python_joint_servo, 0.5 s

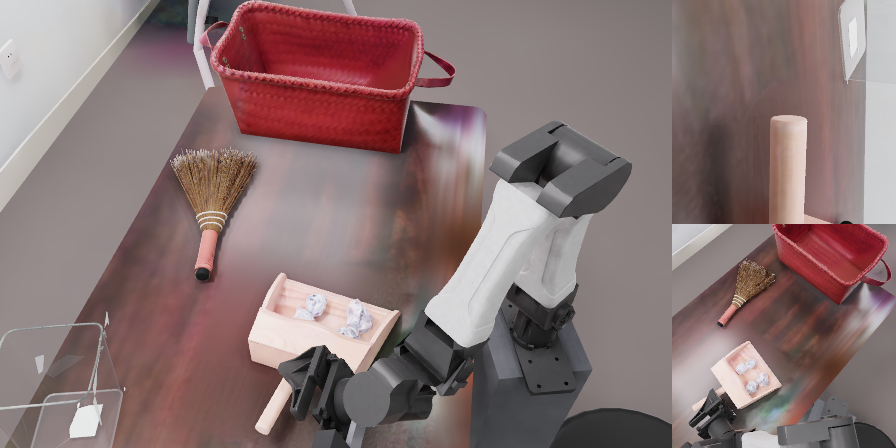R joints 33 97 37 18 42 -51, 359 68 45, 82 -26 -51, 45 -27 85, 62. Camera 358 516 837, -8 -68 -73, -99 11 0
arm.servo_j([0.575, 1.702, 0.643, 0.306, 0.726, -0.894])
arm.gripper.move(0.062)

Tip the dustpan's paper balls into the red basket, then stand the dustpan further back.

arm.servo_j([0.548, 1.754, 0.685, 0.331, 0.694, -0.932])
